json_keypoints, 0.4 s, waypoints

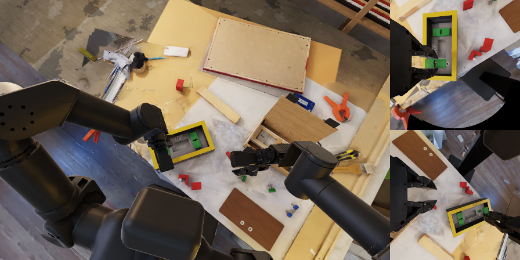R 318 -152 140, -15 33 -93, 90 44 1, 35. L 291 143 92, 0 1 -100, -64 77 1, 32. Camera 158 -38 957, 27 9 -96, 36 -93 1
{"right": {"points": [336.5, -192.0, 252.1, 293.1, -164.7, 140.1, 342.9, -140.3, 140.5]}, "left": {"points": [290.6, 141.6, 212.1, 274.0, 162.8, 92.3, 307.1, 123.2, 91.8]}}

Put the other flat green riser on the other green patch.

{"right": {"points": [336.3, -191.9, 252.1, 293.1, -164.7, 140.0, 343.0, -140.3, 140.4]}, "left": {"points": [289.8, 141.0, 203.2, 283.3, 149.8, 83.3, 296.1, 134.4, 83.1]}}
